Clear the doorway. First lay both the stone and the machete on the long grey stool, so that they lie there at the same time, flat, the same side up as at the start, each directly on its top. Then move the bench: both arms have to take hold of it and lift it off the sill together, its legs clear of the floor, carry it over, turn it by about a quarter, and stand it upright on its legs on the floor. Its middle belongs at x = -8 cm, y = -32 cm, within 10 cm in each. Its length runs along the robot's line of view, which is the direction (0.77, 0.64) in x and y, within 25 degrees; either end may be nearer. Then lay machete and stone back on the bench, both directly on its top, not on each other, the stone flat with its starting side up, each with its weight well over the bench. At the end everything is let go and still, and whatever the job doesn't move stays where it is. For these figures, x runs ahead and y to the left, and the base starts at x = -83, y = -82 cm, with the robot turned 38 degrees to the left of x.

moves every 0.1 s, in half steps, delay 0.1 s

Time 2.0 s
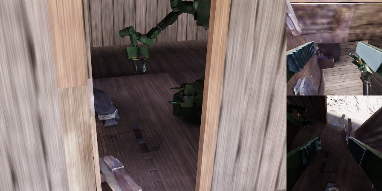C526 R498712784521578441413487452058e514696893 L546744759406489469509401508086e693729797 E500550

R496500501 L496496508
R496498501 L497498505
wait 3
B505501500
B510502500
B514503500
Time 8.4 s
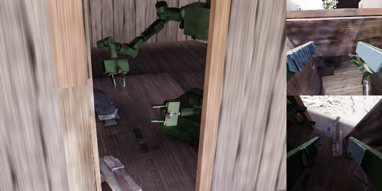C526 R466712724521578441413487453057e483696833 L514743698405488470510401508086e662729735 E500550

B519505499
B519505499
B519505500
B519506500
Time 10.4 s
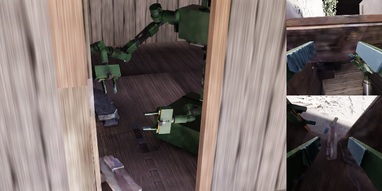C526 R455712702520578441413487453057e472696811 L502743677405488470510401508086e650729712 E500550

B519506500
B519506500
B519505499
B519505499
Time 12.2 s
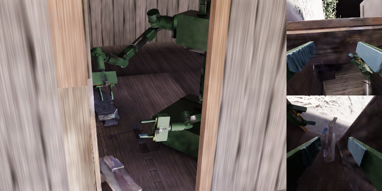C526 R451720694520578441413487453057e468704803 L498751669405488470510401508086e646737704 E500550

R500536500e500536500 L500536500e500536500
R500536500e500536500 L500536500e500536500
R500536500e500536500 L501538502e500536500
R500536500e500536500 L500538500e500536500
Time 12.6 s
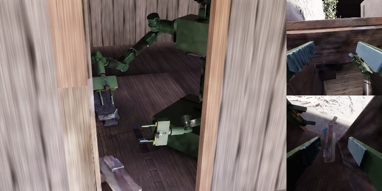C526 R451727694520578441413487453057e468711803 L498758669405488470510401508086e646744704 E500550

R500538500e500538500 L500536500e500538500
R500538500e500538500 L500536500e500538500
R500536500e500536500 L500536500e500536500
R500536500e500536500 L500536500e500536500
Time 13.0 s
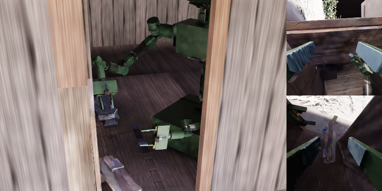C526 R451734694520578441413487453057e468718803 L498766669405488470510401508086e646751704 E500550

R500536500e500536500 L502536499e500536500
R500536500e500536500 L502536499e500536500
R500536500e500536500 L500536500e500536500
R500538500e500538500 L500538500e500538500
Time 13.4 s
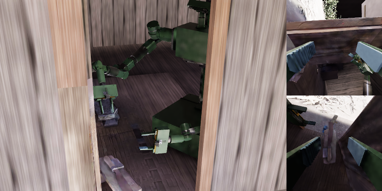C526 R451741694520578441413487453057e468725803 L498772669405488470510401508086e646758704 E500550

R500538500e500538500 L500538500e500538500
R500536500e500536500 L500536500e500536500
R500536500e500536500 L500536500e500536500
R500536500e500536500 L500536500e500536500
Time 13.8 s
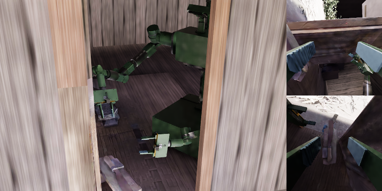C526 R451748694520578441413487453057e468732803 L498779669405488470510401508086e646765704 E500550

R500536500e500536500 L500536500e500538500
R500536500e500536500 L500536500e500536500
R500538500e500538500 L500538500e500536500
R500538500e500538500 L500538500e500536500
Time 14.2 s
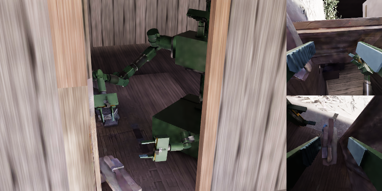C526 R451755694520578441413487453057e468739803 L498786669405488470510401508086e646772704 E500550

R500536500e500538500 L500536500e500538500
R500536500e500536500 L500536500e500536500
R500536500e500536500 L500538500e500536500
R500536500e500536500 L500536500e500536500
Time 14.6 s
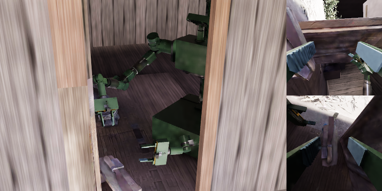C526 R451762694520578441413487453057e468746803 L498793669405488470510401508086e646779704 E500550

R500536500e500536500 L500536500e500538500
R500536500e500536500 L500536500e500538500
R500538500e500536500 L499536498e500536500
R500538500e500536500 L499536498e500536500
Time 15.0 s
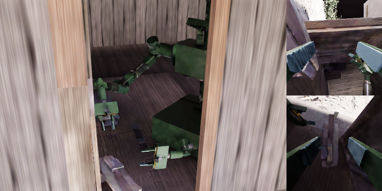C526 R451769694520578441413487453057e468753803 L498800669405488470510401508086e646786704 E500550

R500536500e500536500 L500536500e500536500
R500536500e500536500 L502536499e502536499
R500536500e500536500 L500538500e500538500
R500536500e500536500 L500538500e500538500
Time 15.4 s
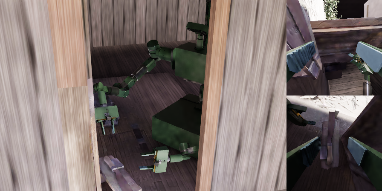C526 R451776694520578441413487453057e468760803 L498807669405488470510401508086e646793704 E500550

R500536500e500536500 L500536500e500536500
R500536500e500536500 L500536500e500536500
R500536500e500536500 L500536500e500536500
R500538500e500538500 L500536500e500538500
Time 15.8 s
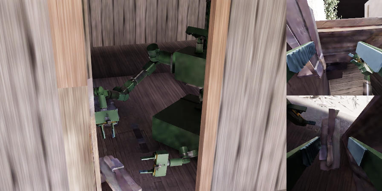C526 R451783694520578441413487453057e468767803 L498814669405488470510401508086e646800704 E500550

R500536500e500536500 L500536500e500538500
R500536500e500536500 L500536500e500536500
R500536500e500536500 L500536500e500536500
R500538500e500536500 L500536500e500536500
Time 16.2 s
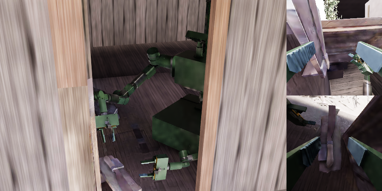C526 R451790694520578441413487453057e468774803 L498821669405488470510401508086e646807704 E500550

R500538500e500538500 L500536500e500536500
R500538500e502536499 L500536500e500538500
R500536500e500536500 L500538500e500538500
R500536500e500536500 L500538500e500536500
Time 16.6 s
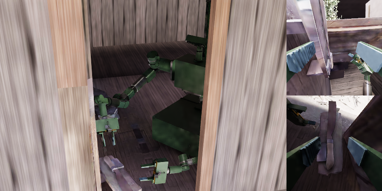C526 R451797694520578441413487453057e468781803 L498828669405488470510401508086e646814704 E500550

R500536500e500536500 L500536500e500536500
R502536499e500536500 L500536500e500536500
R500536500e500536500 L500536500e500538500
R500538500e500538500 L500538500e500538500
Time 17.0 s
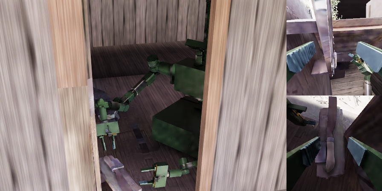C526 R451804694520578441413487453057e468788803 L498835669405488470510401508086e646821704 E500550

R500526500e500526500 L500526500e500524500
R500512500e500512500 L500512500e500512500
R500506500e500506500 L500504500e500506500
R500506500e500508500 L500506500e500508497
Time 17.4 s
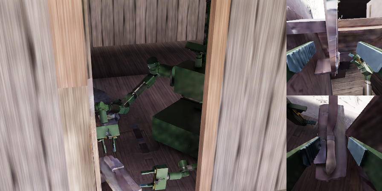C526 R451809694520578441413487453057e468792803 L498839669405488471510401508086e646825704 E500550

R500506500e499508498 L500506500e500510497
R500506500e499510498 L499506498e502512499
R500508500e499508498 L500508500e500510500
R500506500e500506500 L500506500e500508500
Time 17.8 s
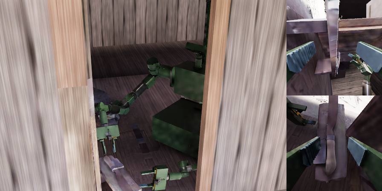C526 R451810694520578441413487453057e468793803 L498840669405488470510401508086e646826704 E500550

R500506500e499508498 L500506500e502508499
R500506500e499508498 L500506500e500510497
R500506500e499510498 L500506500e503512497
R500508500e499508498 L500506500e502510499
